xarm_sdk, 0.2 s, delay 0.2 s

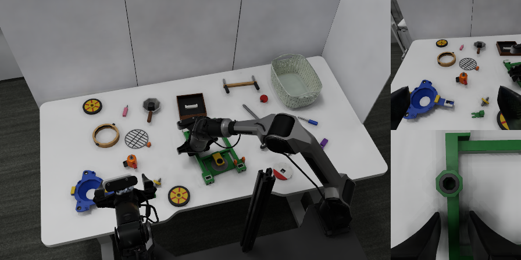R 328 66 20, 26 6 -96, 18 -98 -1, 30. L 116 309 264, 89 4 -45, 2 -100 -6, 100. Camera -433 230 1231, 57 -12 -81, -21 -98 0
right.set_servo_cartesian([328.1, 65.8, 20.0, -179.4, -15.7, 10.3])
right.set_gripper_position(258)
left.set_servo_cartesian([116.1, 308.6, 264.3, -172.1, -63.1, -6.1])
left.set_gripper_position(850)

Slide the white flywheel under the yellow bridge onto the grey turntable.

right.set_servo_cartesian([319.5, 63.6, 52.7, -179.6, -15.5, 10.7])
right.set_gripper_position(265)
left.set_servo_cartesian([116.2, 308.6, 264.3, -172.1, -63.1, -6.1])
